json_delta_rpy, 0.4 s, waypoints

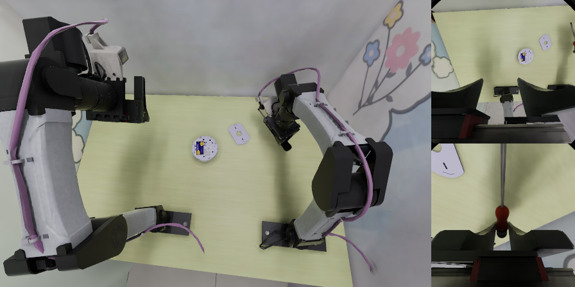R 327 -183 71, -1 0 -100, 59 -81 0, 30. L 268 271 315, 46 -2 -89, 0 -100 2, 87. Camera 64 9 736, 32 8 -94, 10 -99 -5

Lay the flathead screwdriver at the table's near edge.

{"right": {"position": {"x": -119.6, "y": 68.0, "z": 0.2}, "rotation": {"roll": -0.3, "pitch": 1.0, "yaw": -5.3}, "grip": 0.18}, "left": {"position": {"x": 0.0, "y": 0.0, "z": 0.1}}}
